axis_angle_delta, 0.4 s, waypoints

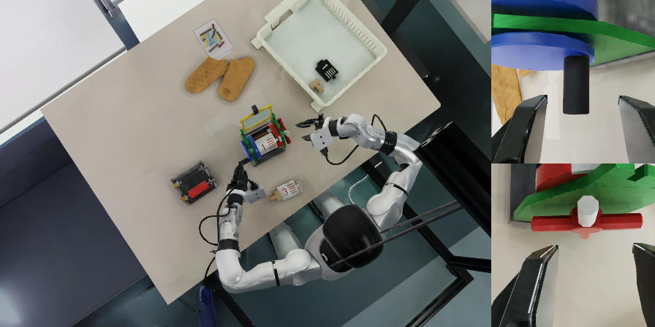R 323 -100 153, 45 61 -65, 86 -8 51, 37. L 332 114 80, 63 -64 -44, -54 5 -84, 39. Camera 188 191 1474, 11 -7 -99, -55 -84 0

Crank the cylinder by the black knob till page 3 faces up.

right position: 0.0 0.0 0.0; rotation: 0.30 0.74 -0.60 0.4; gripper: 3.8
left position: 2.1 -1.6 -1.2; rotation: 0.57 -0.46 0.68 2.0; gripper: 1.1
